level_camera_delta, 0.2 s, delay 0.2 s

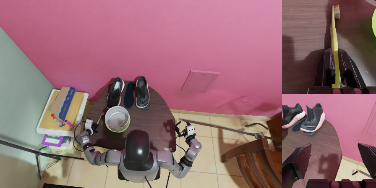R 300 1015 335, -34 28 90, 94 4 34, 80. L -320 1190 387, 36 58 73, 93 -22 -29, 8. Camera 1205, 2 87 49, 100 -2 0

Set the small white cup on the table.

R500500500 L500500500500500500551
